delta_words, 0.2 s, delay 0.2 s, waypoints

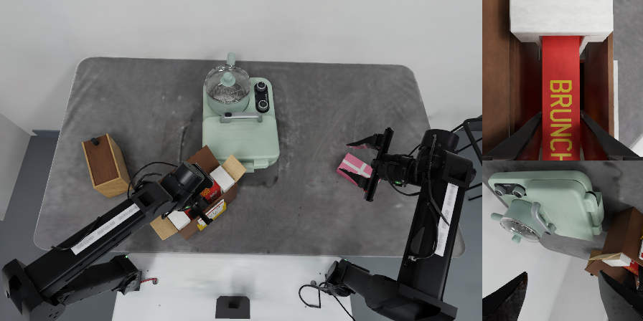R 287 642 280, -63 62 47, -29 36 -88, 58. L -88 796 214, 28 92 26, 67 1 -74, 26. Camera 941, 4 92 39, 100 -4 0

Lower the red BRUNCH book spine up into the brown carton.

R right 0 tipaway 0 close 1 L right 6 down 23 away 2 tipaway 1 tipright 1 close 26
